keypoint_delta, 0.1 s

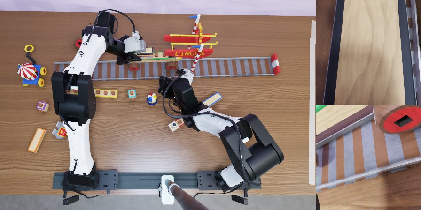R 61 832 343, -33 57 75, 82 57 -7, 70. L -59 813 447, 69 71 10, 7 8 -99, 31. Camera 912, 2 96 28, 100 -2 0

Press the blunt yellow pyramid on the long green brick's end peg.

R493496506498482508506486516 L503508494507487515512495453
